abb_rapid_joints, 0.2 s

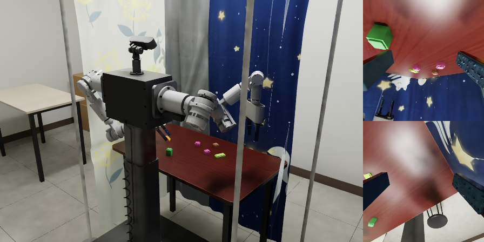R joints -36 107 129 -106 -61 131 -23, 419 -425 238, -4 -2 -100, -64 -77 5, 94. L joints 66 113 55 102 -11 -113 81, 387 169 83, 27 -61 -75, 86 50 -9, 94. Camera -1032 -1150 895, 72 61 -34, 64 -76 0
T_ROB_R: MoveAbsJ [-36.1,106.6,129.1,-105.6,-61.5,130.6,-23.2], vmax, fine, tool0;
T_ROB_R: g_MoveTo 94.0;
T_ROB_L: MoveAbsJ [65.7,112.6,54.8,102.3,-10.8,-113.2,80.6], vmax, fine, tool0;
T_ROB_L: g_MoveTo 94.0;

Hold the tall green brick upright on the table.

T_ROB_R: MoveAbsJ [-36.0,106.3,129.4,-105.3,-61.2,130.5,-23.2], vmax, fine, tool0;
T_ROB_L: MoveAbsJ [74.2,113.5,56.2,106.1,-20.3,-111.5,84.0], vmax, fine, tool0;
